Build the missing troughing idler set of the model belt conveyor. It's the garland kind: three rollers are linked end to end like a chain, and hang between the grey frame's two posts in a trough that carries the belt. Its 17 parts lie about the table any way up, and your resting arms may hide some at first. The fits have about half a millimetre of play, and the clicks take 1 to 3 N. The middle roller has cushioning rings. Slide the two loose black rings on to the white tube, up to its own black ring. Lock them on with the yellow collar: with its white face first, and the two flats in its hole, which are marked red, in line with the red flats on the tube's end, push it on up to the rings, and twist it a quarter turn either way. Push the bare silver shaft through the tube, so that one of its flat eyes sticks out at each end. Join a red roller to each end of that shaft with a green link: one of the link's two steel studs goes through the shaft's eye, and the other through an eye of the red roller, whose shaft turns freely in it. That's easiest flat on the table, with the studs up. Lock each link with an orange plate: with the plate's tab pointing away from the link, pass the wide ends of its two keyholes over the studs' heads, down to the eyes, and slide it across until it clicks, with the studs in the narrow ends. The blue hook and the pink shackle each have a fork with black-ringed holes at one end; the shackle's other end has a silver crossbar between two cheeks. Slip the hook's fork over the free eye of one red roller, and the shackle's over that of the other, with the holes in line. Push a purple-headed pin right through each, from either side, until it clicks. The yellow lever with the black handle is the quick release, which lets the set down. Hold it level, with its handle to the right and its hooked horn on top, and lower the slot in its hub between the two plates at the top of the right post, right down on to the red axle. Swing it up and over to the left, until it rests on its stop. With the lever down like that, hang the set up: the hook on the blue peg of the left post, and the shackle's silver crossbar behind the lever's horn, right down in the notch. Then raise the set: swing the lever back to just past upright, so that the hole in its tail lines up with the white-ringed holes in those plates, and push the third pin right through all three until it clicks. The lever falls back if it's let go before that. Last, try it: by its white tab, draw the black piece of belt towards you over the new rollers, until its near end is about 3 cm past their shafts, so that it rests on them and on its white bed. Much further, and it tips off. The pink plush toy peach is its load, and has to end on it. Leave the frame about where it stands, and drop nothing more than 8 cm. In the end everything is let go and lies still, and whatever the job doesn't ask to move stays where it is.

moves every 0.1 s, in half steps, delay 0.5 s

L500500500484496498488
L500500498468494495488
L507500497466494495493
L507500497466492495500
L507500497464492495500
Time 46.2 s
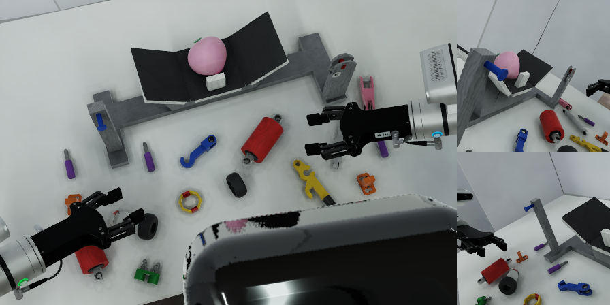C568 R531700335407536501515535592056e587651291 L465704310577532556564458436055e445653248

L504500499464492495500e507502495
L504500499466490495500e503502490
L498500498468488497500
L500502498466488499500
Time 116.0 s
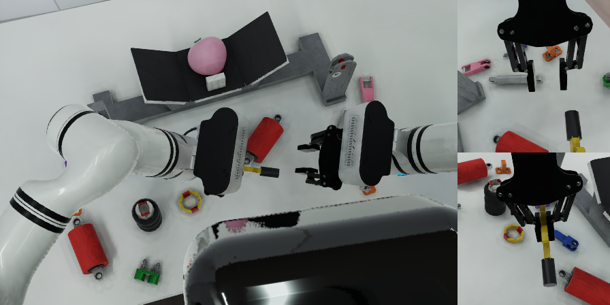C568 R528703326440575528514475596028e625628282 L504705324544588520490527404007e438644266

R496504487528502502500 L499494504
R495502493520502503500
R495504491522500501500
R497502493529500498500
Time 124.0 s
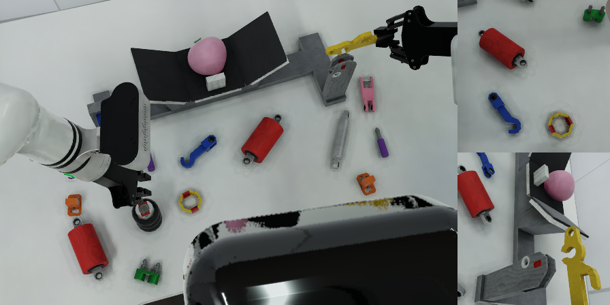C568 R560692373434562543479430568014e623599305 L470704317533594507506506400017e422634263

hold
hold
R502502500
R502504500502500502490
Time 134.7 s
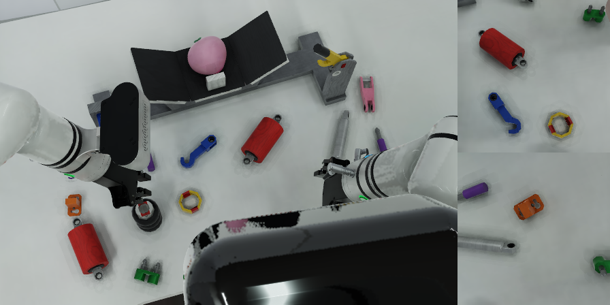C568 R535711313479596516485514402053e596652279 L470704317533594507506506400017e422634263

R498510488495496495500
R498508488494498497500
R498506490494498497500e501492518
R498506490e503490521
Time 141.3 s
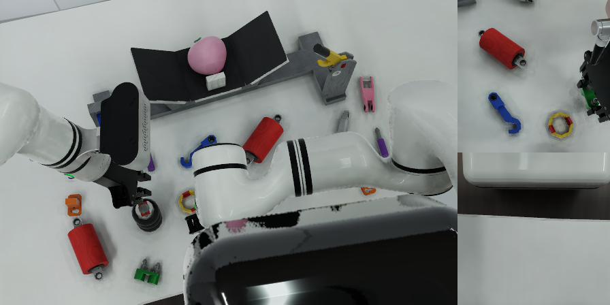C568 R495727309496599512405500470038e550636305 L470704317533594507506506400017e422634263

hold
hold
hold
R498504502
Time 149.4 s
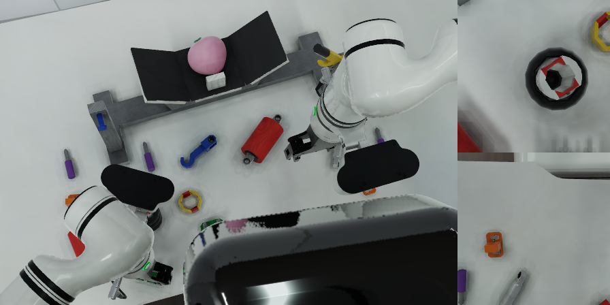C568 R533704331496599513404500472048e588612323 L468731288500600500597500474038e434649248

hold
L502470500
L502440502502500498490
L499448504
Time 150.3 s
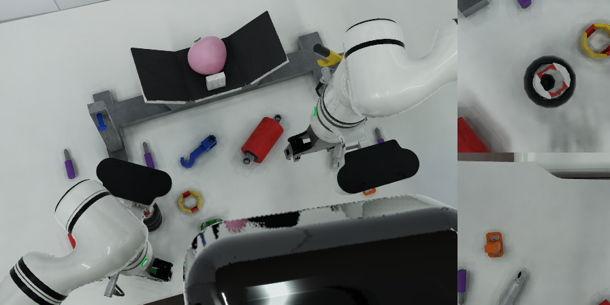C568 R533704331496599513404500472048e588612323 L469723289502600501597499474038e432648248

L507456531528504486490
L510482540533502485490
L514510541535502485490
R492474499496490499484 L529508535535502485490e515504401
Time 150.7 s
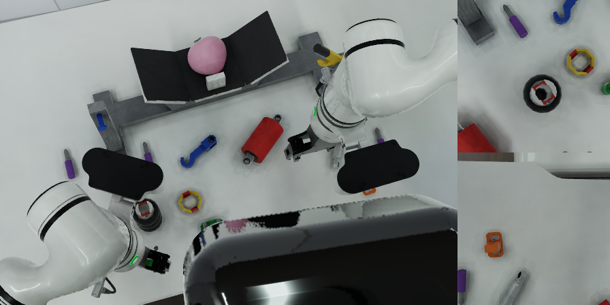C568 R533704331496599513404500472048e588612323 L470711291506599511596497472038e429646246

R486446498494480499484 L539496534533502485490e529506411
R475434502494474499490 L550482534533502485490
R472436500492472499500 L548478531533502485490
R478458501494482499500 L530484519520502491490
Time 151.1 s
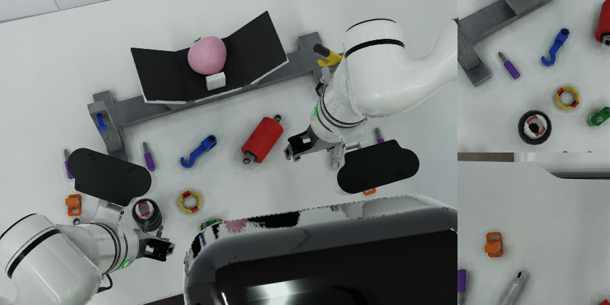C568 R533704331496599513404500472048e588610324 L474706299518593533594494466038e427646235

R464476499494480499500 L527490524522500491490e537502457
R440482493492472501500 L540488540532502489490e552504449
R453488491493482503500 L531492525518498489490
R455496489494482501500 L526494528518500491490
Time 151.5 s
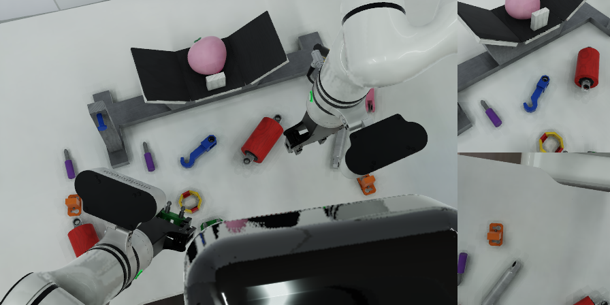C568 R528692330495600506411498454033e585605325 L484703306529579554592493461038e432646218

R438500493494474501500 L536496542528502490490
R443498489493480503500e448514496 L530496531522502491490e541508486
R449500488494482501500e451514493 L524494526522502491490e532506489
R453504493494480501500 L522496526522498487490
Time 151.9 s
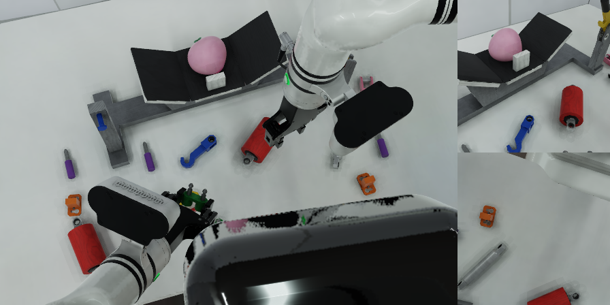C568 R520688330494600501418496443033e577602327 L490701312534568565591493459038e438646210

R449500490495480503500 L519498521520500491490
R467500491496488501500 L514494516513500494490
R471502492496486501500 L508496511515500494490
R475504494496482501500 L509500509519500493490
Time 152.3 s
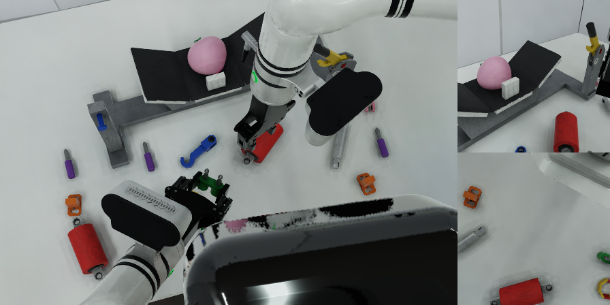C568 R510688330494600496428493431033e568603326 L496701318540553575589496456038e442647208

R475502492495484503500 L505502507517502494490
R479502493495488503500 L505498507515502496490
R484502496498492502500 L503498507511500496490
R486502496498490502500 L505500507511500496490
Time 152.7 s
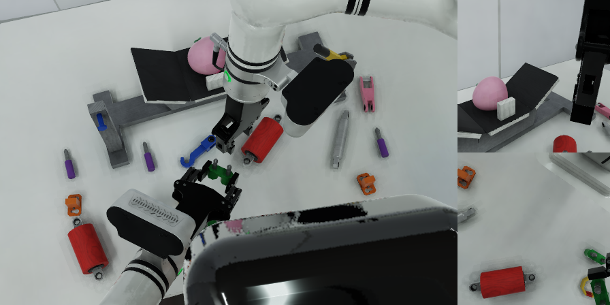C568 R503689329493599492437490423033e560604325 L499701321542541581589496455038e442648210

R486504496496486501500 L509500507515502494490
R487506494496486501500 L509502507515502494490
R487506492495486503500 L509502509517502494490
R489504494495488503500 L511500510517502494490
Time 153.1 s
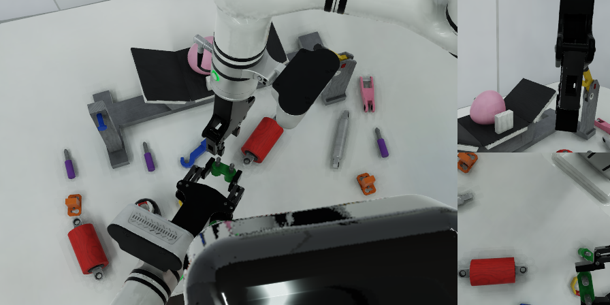C568 R499689329493599489444487418033e556605324 L500701322544532584589498455038e440648214

R492502497 L509496505509500497490
R495500495 L508492503
R496500497 L504498501e493500509
R496498497 Le490500511
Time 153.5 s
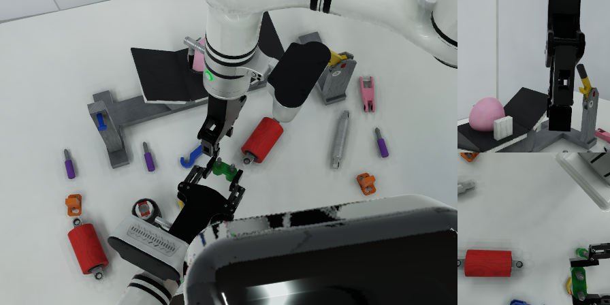C568 R497690328492599486453484413033e553605323 L500703323545521587589499454038e440650218

R496498497
R498498498
R498500498
R498500498
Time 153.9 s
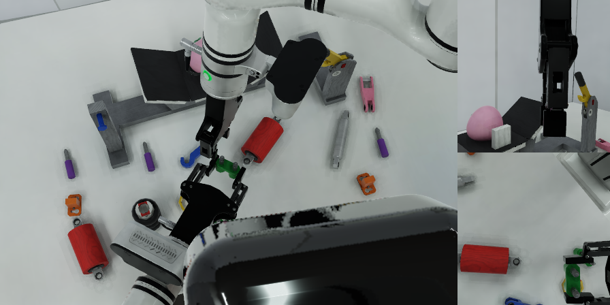C568 R497691328492599485455483413033e552605322 L502702324545517587589500454038e441651221

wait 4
R510518487
R521532479
R527536484
R517522494
R509520497
R504522499
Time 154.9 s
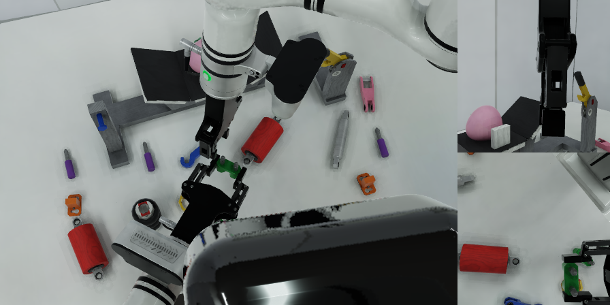C568 R497692327492598485456483412033e554606322 L501702324545517587589500454038e440651222

R503522496
R501518496
R503514496
R502514498
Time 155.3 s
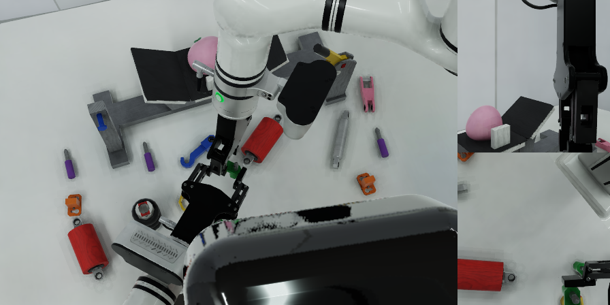C568 R500697324492598485455483412033e557610323 L501702324545517587589500454038e440651222

R500512498
R500512498
R502512500
R502510500
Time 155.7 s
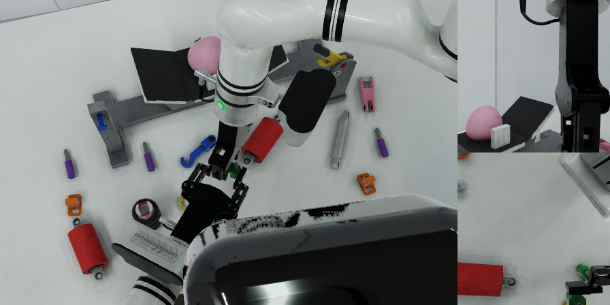C568 R501701323492598485455483412033e558612322 L501702324545517587589500454038e440651222

R500506500502500498468
R500502500502500498468
R500500502500500500482
R500500500500500500485
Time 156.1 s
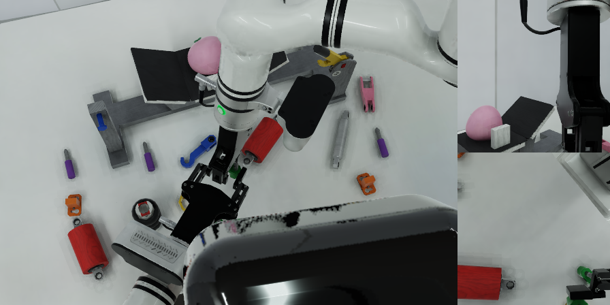C568 R500703323492598484455482412033e558613322 L501702324545517587589500454038e440651222

R500500500500500500485
R500500500500500500485
hold
hold
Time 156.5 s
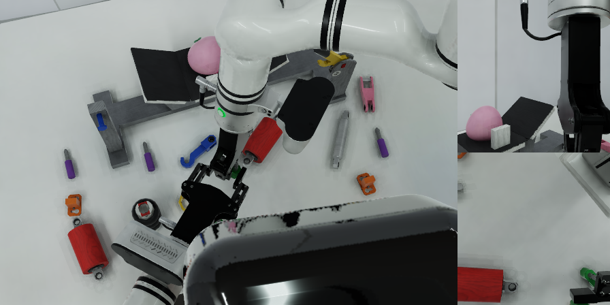C568 R501704323493599485455483412016e557613322 L501702324545517587589500454038e440651222

hold
hold
L500500500500500500514
L500500500500500500511
L500500500500500500509
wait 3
L494496489
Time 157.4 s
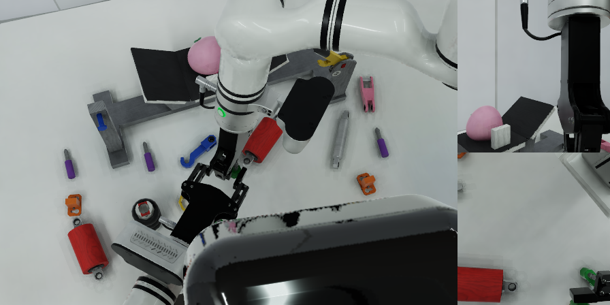C568 R501704323493599485455483412016e557613322 L501702324545517587589500454047e440651221

L487494476
L481496465
L479496463
R513508496504486501490 L481490449
R528516490508472501490 L485486435
R533520495508472499490 L461492452
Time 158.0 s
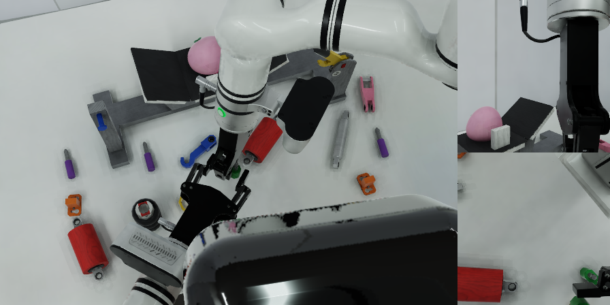C568 R501704323493599485455483412016e558613322 L500702322546517587589500454047e439650220

R529518498506476501490 L435498476
R523516497506480501490 L433498488
R523518497506482499490 L434500498
R523518497506480499490 L428502507
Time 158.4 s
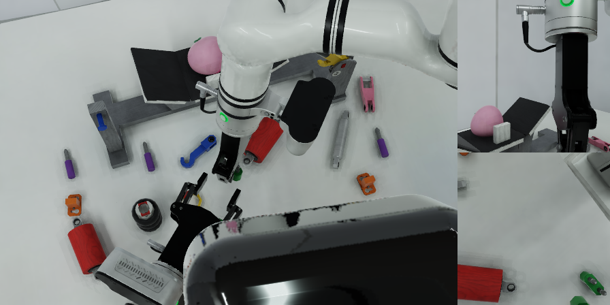C568 R503705321494599487465485407016e559614322 L498699312546517587589500454047e435646214

R523518497506480501490 L429502514
R523520497506480501490 L445510532
R525522496506478499490 L456516550
R523522495504478499490 L465514557
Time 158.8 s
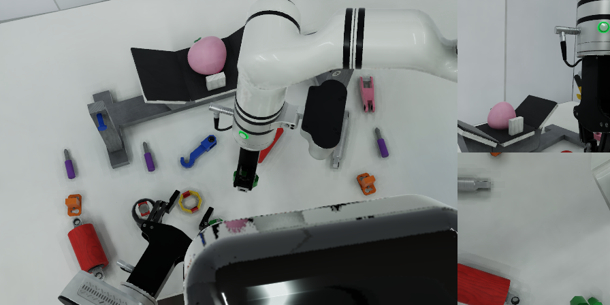C568 R508709320496599490481490402016e564616322 L485699308546517587589499454047e429642212

R527528496506474499490 L485504534
R531534495508470499490 L498498512
R529536492507472497490
R523532495504478499490e514524490
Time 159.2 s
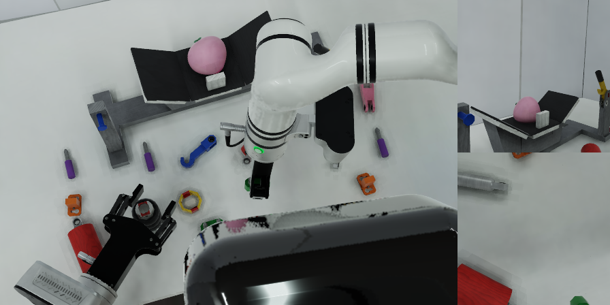C568 R513713319497600494497494400016e567617322 L472702314545518587589499454047e423640218

R517528492504482501490e514522490
R513518494502490498490
R505516497
R500518500
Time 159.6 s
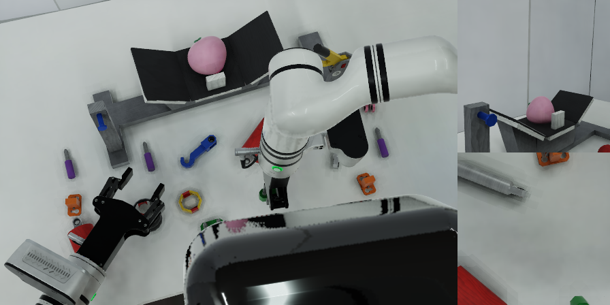C568 R519720318500600498518498402016e570620322 L470702319545517587589500454047e423642223

R502516498500498500490
R502512500
R502512500
R500512500502498500490
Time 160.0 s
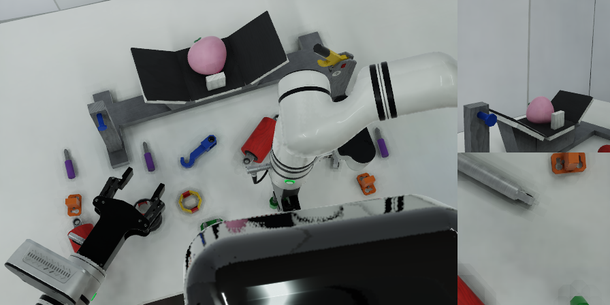C568 R522724317501600500526499404016e571623320 L470702319545517587589500454047e423642223

R500512498
R500512500
R502508500
hold
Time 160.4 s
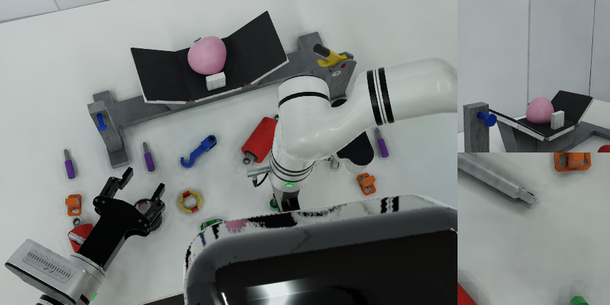C568 R522727317501600500527499404016e571624320 L470702319545517587589500454047e423642223

hold
hold
hold
R500504500
